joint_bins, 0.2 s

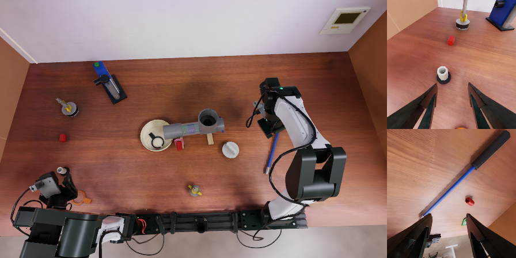R joints 0 104 80 -72 19 -20, 311 -300 116, -9 -33 -94, 38 -88 28, 51. L joints 80 89 27 9 50 44, 173 514 66, 82 25 -51, 31 -95 4, 50. Camera 37 15 903, 35 0 -94, -4 -100 -1

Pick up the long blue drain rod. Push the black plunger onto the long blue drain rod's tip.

105 153 157 128 107 155 140 137 167 133 170 137 118 139
